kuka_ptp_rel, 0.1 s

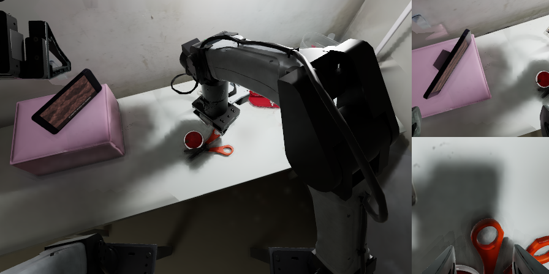R joints 34 126 96 -64 0 76, 331 -6 32, -7 -4 -100, -66 -74 7, 46. L joints 13 77 99 -84 7 10, 276 272 324, 49 0 -87, 1 -100 1, 98. Camera 48 5 569, 42 3 -91, 2 -100 -2

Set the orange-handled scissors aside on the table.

R: PTP_REL {A1 -0.04, A2 -1.19, A3 -2.66, A4 1.65, A5 0.07, A6 -0.14}
R: GRIP(46.1)
